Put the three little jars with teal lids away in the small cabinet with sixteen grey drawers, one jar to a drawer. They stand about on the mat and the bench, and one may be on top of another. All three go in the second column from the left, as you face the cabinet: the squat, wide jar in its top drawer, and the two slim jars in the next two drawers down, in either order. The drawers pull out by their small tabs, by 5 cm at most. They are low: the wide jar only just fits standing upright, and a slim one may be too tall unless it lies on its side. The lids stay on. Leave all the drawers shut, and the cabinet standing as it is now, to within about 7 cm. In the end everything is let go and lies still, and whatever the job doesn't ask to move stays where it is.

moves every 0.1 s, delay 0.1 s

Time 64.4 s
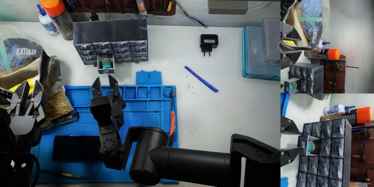C572 R466702328482538591598500520029e555652248 L427665310494538592600500507024e381623184

R499499529
R500497532
R500497531
R500498523
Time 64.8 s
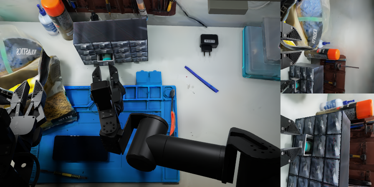C572 R466703339482538591598500520029e552651250 L427665310494538592600500507024e381623184

R500497515
R500498507
R500498504
R501498492
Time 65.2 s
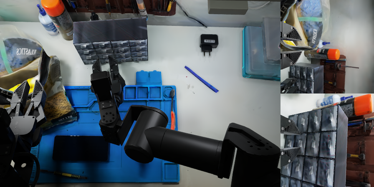C572 R466702343482538591598500519029e550650252 L427665310494538592600500507024e381623184

R501497482
R501495473500499500540
R501493473500499500540
R501494483500500500533e509506492
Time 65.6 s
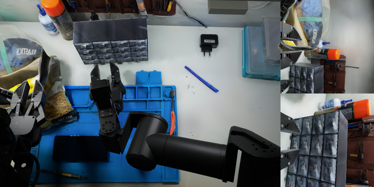C572 R466700336483538591598500519046e553651250 L427665310494538592600500507024e381623184

R501490484500500500514e509505493
R503484480
R501481482
R500483487
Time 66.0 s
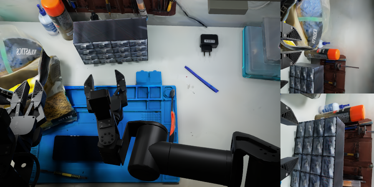C572 R467695329483538591598500518069e557652249 L427665310494538592600500507024e381623184

R500490494
R500496499
hold
hold
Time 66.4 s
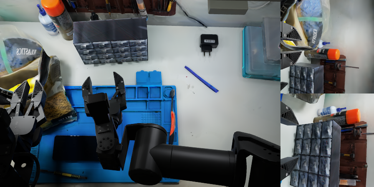C572 R466692326482538591598500519069e558652249 L427665310494538592600500507024e381623184

hold
hold
hold
hold
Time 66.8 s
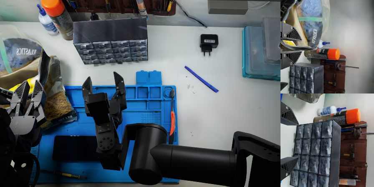C572 R466692326482538591598500519069e558652249 L427665310494538592600500507024e381623184

hold
hold
hold
hold
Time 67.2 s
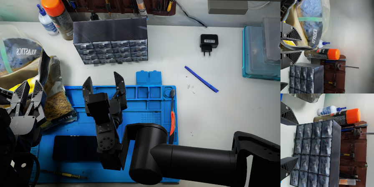C572 R467692326483538591598500519069e558652249 L427665310494538592600500507024e381623184

hold
hold
hold
hold
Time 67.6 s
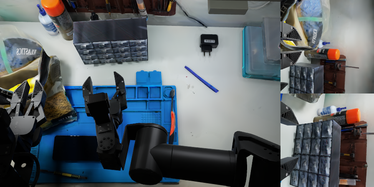C572 R467692326483538591598500519069e558652249 L427665310494538592600500507024e381623184

done
